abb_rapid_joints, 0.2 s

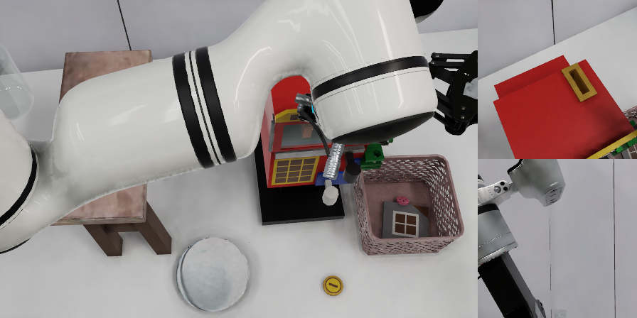R joints 29 64 -156 -71 35 -57 33, 426 -135 371, 52 85 -5, 85 -52 1, 16. L joints -91 -97 125 80 -59 -84 -56, 406 -67 322, 42 -21 -88, -45 -89 0, 26. Camera 109 81 834, 46 -6 -88, -12 -99 0
T_ROB_R: MoveAbsJ [28.8,63.7,-155.7,-71.4,35.2,-57.0,33.5], vmax, fine, tool0;
T_ROB_R: g_MoveTo 15.5;
T_ROB_L: MoveAbsJ [-91.4,-97.4,125.0,79.8,-59.0,-84.3,-56.3], vmax, fine, tool0;
T_ROB_L: g_MoveTo 25.6;

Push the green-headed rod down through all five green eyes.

T_ROB_R: MoveAbsJ [28.3,63.0,-156.3,-72.7,35.2,-55.3,32.7], vmax, fine, tool0;
T_ROB_R: g_MoveTo 0.0;
T_ROB_L: g_MoveTo 26.5;
